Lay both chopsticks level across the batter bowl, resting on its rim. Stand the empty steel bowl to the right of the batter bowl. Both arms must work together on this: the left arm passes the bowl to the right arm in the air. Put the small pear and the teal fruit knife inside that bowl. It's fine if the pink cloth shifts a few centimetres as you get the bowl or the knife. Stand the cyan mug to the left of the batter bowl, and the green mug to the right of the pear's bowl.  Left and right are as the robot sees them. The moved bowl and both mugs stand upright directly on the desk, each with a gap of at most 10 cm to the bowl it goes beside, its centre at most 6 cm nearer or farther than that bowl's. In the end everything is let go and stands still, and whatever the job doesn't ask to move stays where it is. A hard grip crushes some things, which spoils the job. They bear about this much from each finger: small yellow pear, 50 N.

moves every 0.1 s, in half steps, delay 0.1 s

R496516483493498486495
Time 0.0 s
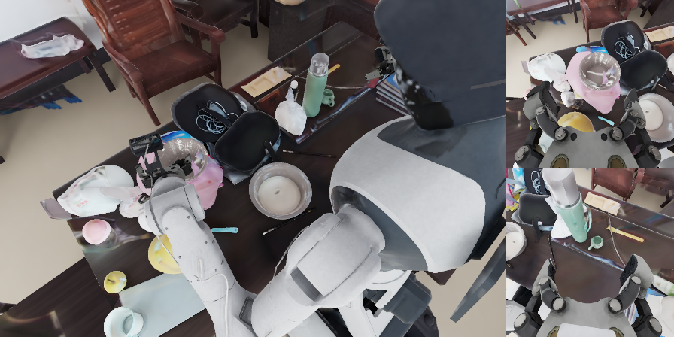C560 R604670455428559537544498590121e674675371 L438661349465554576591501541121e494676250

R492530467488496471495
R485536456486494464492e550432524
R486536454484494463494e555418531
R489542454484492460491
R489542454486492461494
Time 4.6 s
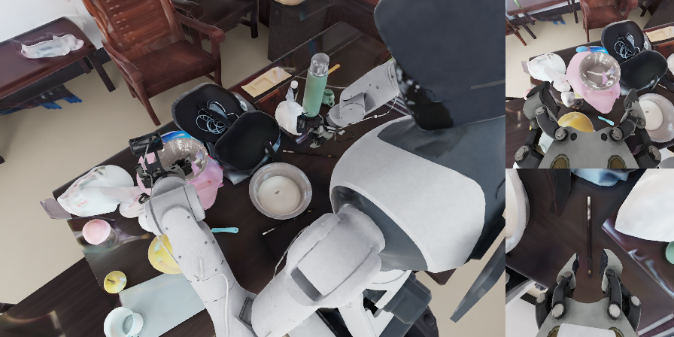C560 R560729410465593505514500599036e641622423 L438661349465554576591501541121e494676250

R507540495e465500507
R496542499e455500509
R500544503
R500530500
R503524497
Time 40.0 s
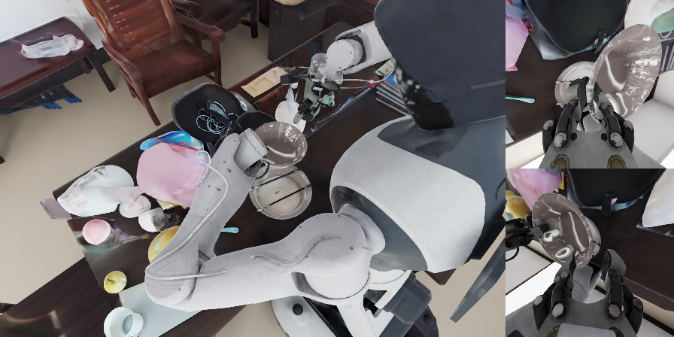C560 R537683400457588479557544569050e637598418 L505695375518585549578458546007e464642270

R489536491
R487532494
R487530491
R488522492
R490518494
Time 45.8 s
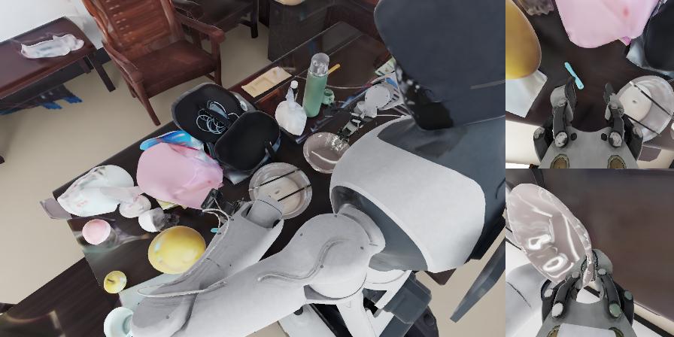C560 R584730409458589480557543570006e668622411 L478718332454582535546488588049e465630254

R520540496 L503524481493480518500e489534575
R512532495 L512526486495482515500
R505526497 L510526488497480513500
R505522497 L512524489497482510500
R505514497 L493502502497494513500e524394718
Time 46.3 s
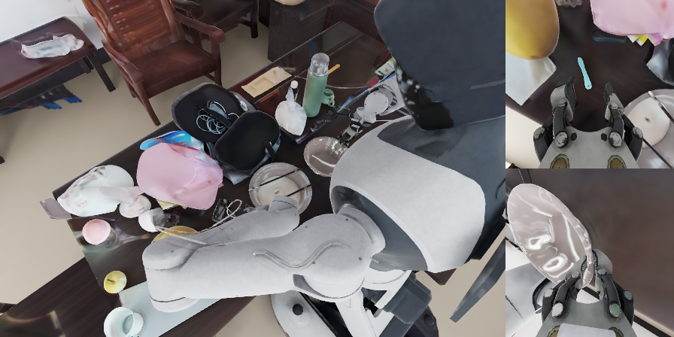C560 R586737409459589480558542570006e664622413 L482725327441578521526494596049e463632280

R503508497 L479494503496498517506e538436646
L486502498498494514506
L500508497499492510500
L500508497498492509500e541490572
L498506499499494507500
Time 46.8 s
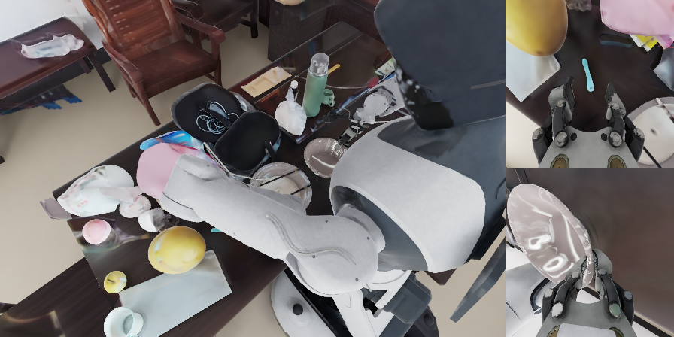C560 R587738409459589480558542570006e663622414 L480726326432572515521499598055e471621312

L498508499499494507500
L500506497498494506500e536494547
Le525494532
L497498503
L496500499
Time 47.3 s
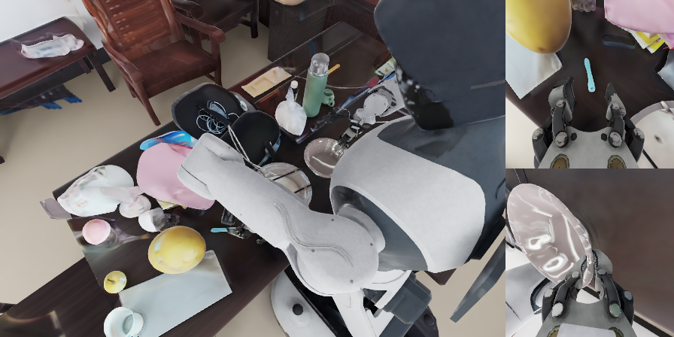C560 R587738409459589480558542570006e663622414 L481727326430570512518501598055e477621321

hold
hold
hold
hold
R500500500500500500535
R500500500500500500535
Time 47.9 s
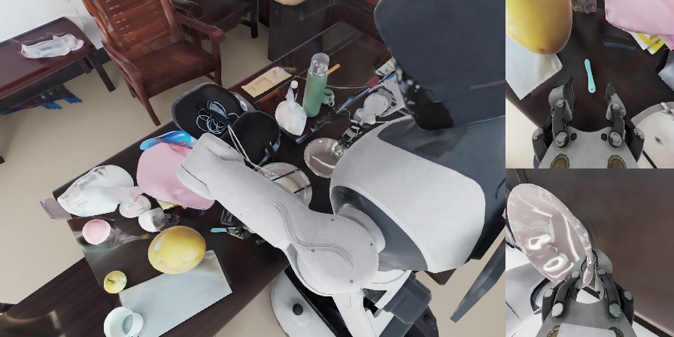C560 R587738409459589480558542570014e663622414 L480727326429570512518501598055e477621321

R500500500501500498527
R500500500501500498508
hold
hold
hold
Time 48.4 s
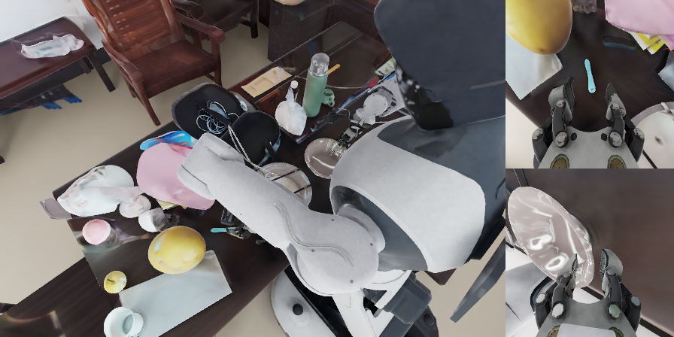C560 R587738409459589480558542570040e667625411 L480727326429570512518501598055e477621321

R512474505
R524448512
R517438520505504507500
R502456520506508508500e595618386
R500450524509518511500e562596393
R518456531519520506506
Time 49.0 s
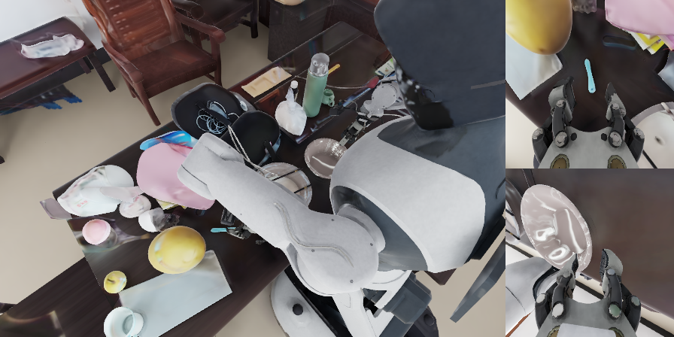C560 R592728412460590484558539571040e682637395 L480727326429570512518501598055e477621321

R521464534526526506506
R518476528528526508508
R515482529529526506505
R515488529527526505506
R512488529527524505500
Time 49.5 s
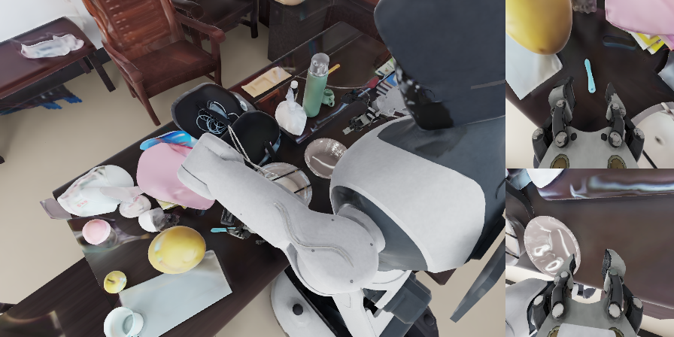C560 R596720423455587519572523565051e690647374 L480727326429570512518501598055e477621321

R509492529529524503500
R508494528529524503500
R504496527527524505500
R501496530527524505500
R493494533529524506500
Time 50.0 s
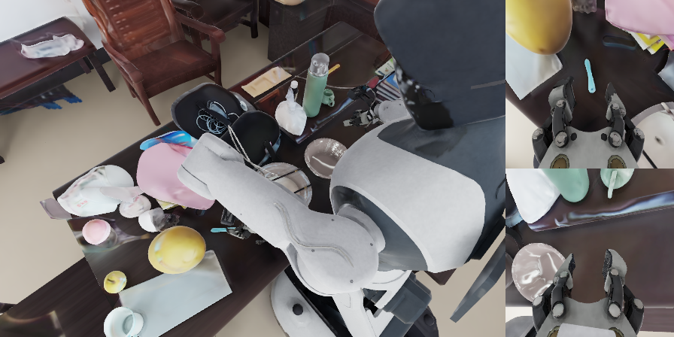C560 R598718432460577549584510553053e691650366 L480727326429570512518501598055e477621321

R487494536529522506500
R483498535527520505494
R486502532523518504494e469562490
R485502527516514503495e469562478
R493504515507510504500
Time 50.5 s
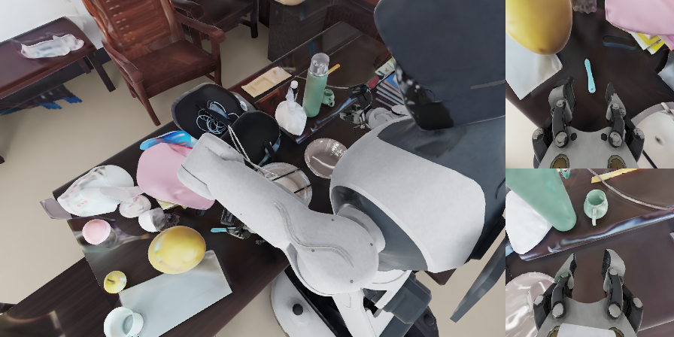C560 R595716441468561573592502539048e687660366 L480727326429570512518501598055e477621321

R494502513507508504493
R495502515509510502494
R494502513507508501500e474540475
R492500512507506501500e475542465
R495504509506508502500
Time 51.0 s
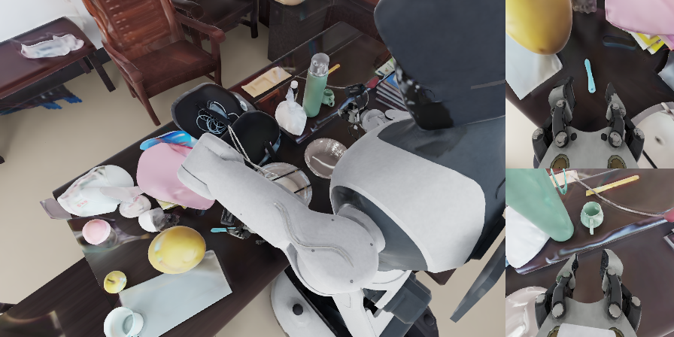C560 R594716445473554580595500532041e681669362 L480727326429570512518501598055e477621321

R495504509506506502500
R497504510506506502500
R498502509504506501500e472534463
R499502504e477528465
R500506500
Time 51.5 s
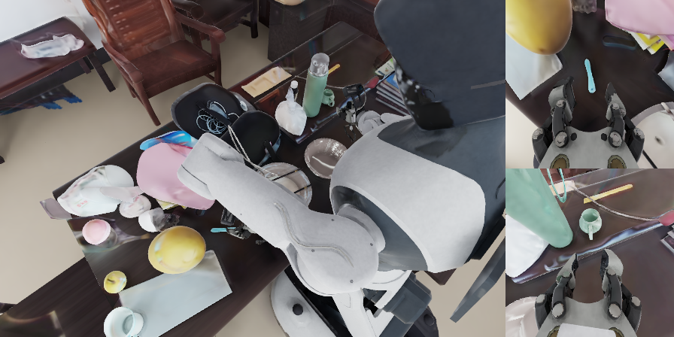C560 R593716447476550583596500528041e677675357 L480727326429570512518501598055e477621321

R500504500
hold
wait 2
R496518520500496500500
R493532542500494500500
R494534553500496500494
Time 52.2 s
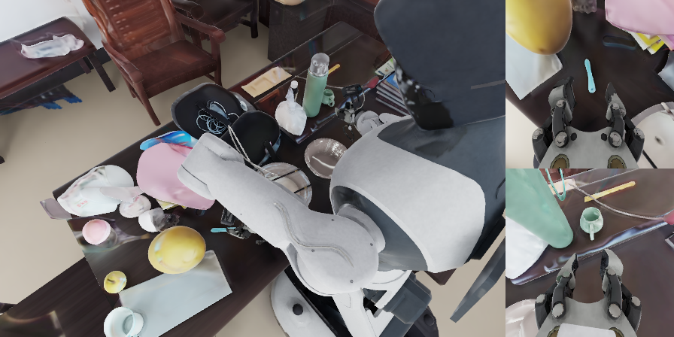C560 R592720450474550582595500530041e674678356 L480727326429570512518501598055e477621321

R491528550500498500494e465530510
R492518538e467526501
R494514529
R494512526
R493512523
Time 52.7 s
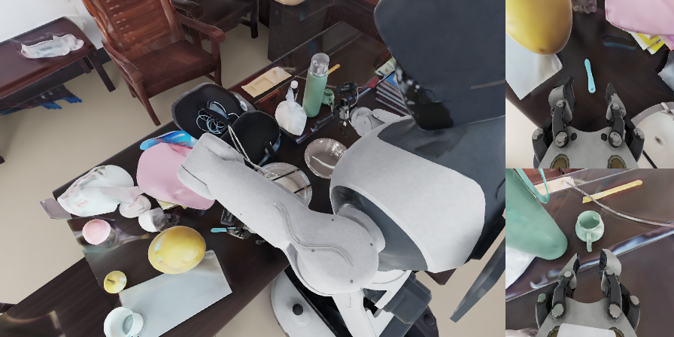C560 R590724459473550582595500531036e669682359 L480727326429570512518501598055e477621321

R493510518
R493508515
R495506509
R496504507
R496504507
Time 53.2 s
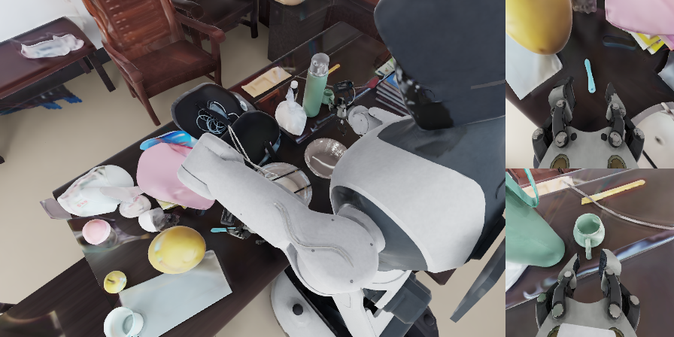C560 R589727462473550582595500531036e666684361 L480727326429570512518501598055e477621321

R495506509
R495506509
R495506509
R498502506
hold
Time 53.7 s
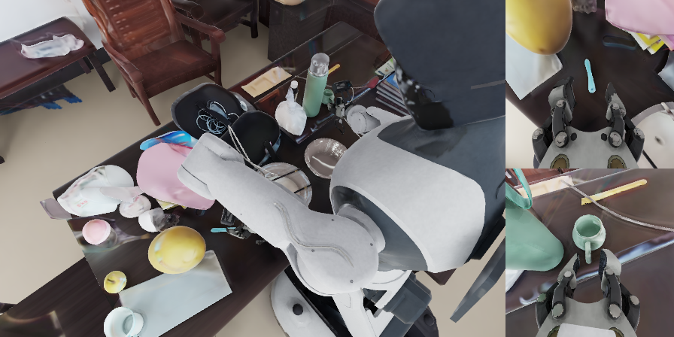C560 R588728465473550582595500531036e665684362 L480727326429570512518501598055e477621321

R499500502502500501465
R499500502502500501465
R500500500500500500478
R498500499500500500492
R498500499500500500492
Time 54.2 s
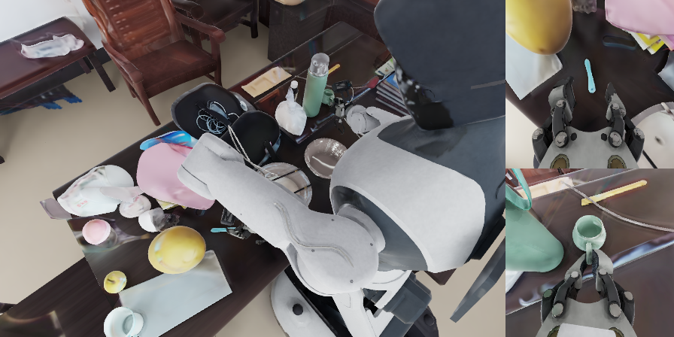C560 R588728465473550583595500531009e665684362 L480727326429570512518501598055e477621321

R500500500500500500492
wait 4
R509476492
R517450486
R531450473
R538468462
R544492448
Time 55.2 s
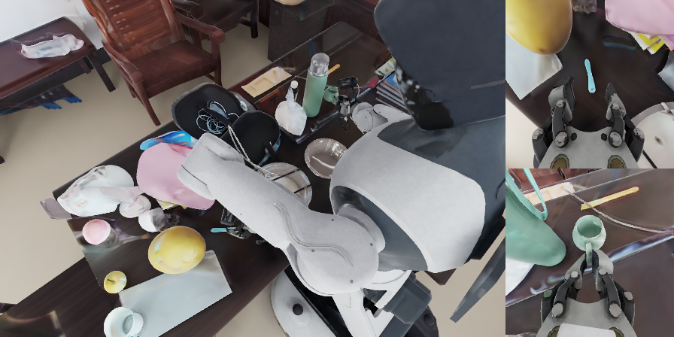C560 R592721461473550582595500531009e670681359 L480727326429570512518501598055e477621321

R544500445
R541508443500496500492
R539510442500492500492
R539512442498488499492
R538514440498484499492
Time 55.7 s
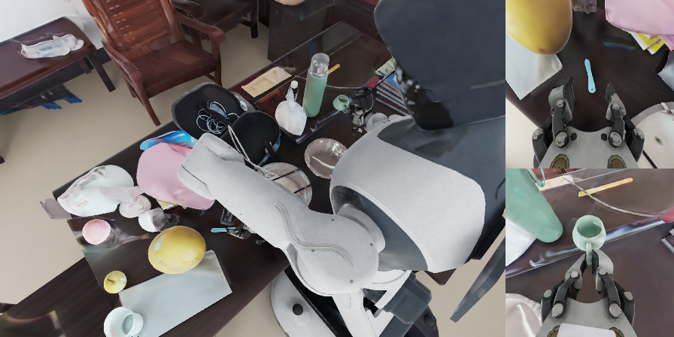C560 R602722446468550581593501537009e680670345 L480727326429570512518501598055e477621321

R538516440500478497492
R538520440500476497492
R538520440500474497492e527438462
R538522440500472497492e525438471
R539526442500470497492
